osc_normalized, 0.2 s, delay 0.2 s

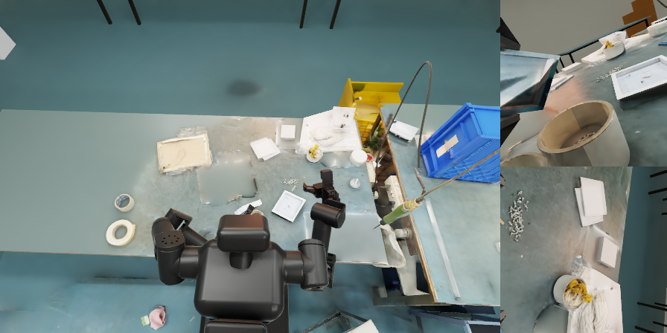R 460 -331 171, 78 21 -59, 26 -96 0, 107. L 310 -1 117, 88 -37 -30, -11 45 -89, 63. Camera -120 -34 1335, 49 2 -87, 4 -100 0

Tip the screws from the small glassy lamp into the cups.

[0.000, 0.000, 0.000, 0.000, 0.000, 0.000, -1.00, 0.057, 0.109, 0.000, -0.193, 0.063, 0.125, 0.59]
